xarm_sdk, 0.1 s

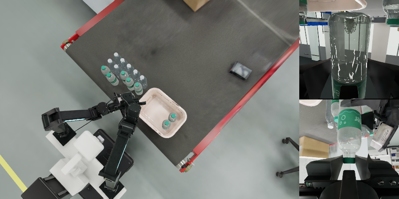R 458 39 388, 49 69 -53, -82 58 0, 27. L 460 43 266, 92 -38 -7, 38 93 0, 57. Camera 345 -237 1488, 16 16 -97, 71 -71 0
right.set_servo_cartesian([458.3, 39.4, 387.6, 179.5, 57.8, -125.6])
right.set_gripper_position(276)
left.set_servo_cartesian([459.6, 43.1, 266.1, -177.1, 85.8, 160.6])
left.set_gripper_position(578)

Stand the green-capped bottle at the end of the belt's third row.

right.set_servo_cartesian([458.8, 39.5, 388.7, 179.7, 58.3, -135.5])
right.set_gripper_position(0)
left.set_servo_cartesian([459.2, 43.1, 266.2, -182.3, 86.0, 160.4])
left.set_gripper_position(167)
